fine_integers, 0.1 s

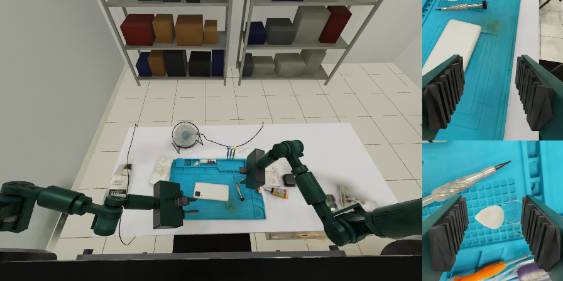R 376 -158 46, 6 26 -96, 99 -16 1, 42. L 229 69 130, 11 -69 -71, -99 -16 1, 40. Base. Camera 61 -1 847, 56 0 -83, -1 -100 -1
37633,-15830,4595,-22562,-19149,-3199,4171,22872,6929,13028,19223,-16299,7810,4004,0,0,0

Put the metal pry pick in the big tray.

37657,-15838,4328,-22562,-19153,-3216,3986,22866,6915,13031,19228,-16288,7809,3992,-1,2,2
